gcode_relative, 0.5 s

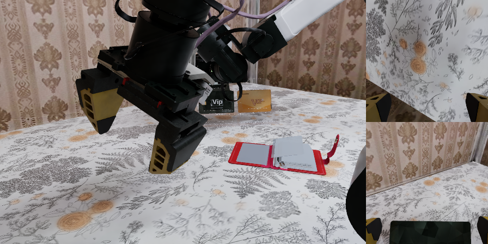R 500 -47 124, 79 -59 -15, -59 -80 4, 92. L 256 367 110, 39 11 -91, -88 -24 -40, 75. Camera -8 536 228, 69 -65 -30, -69 -73 0

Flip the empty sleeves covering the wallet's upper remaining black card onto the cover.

T1 G91 G1 X0.0 Y1.0 Z-0.7 A0.2 B0.3 C0.3 S90.8
T2 G91 G1 X0.0 Y0.0 Z0.0 A0.0 B0.0 C0.0 S76.0
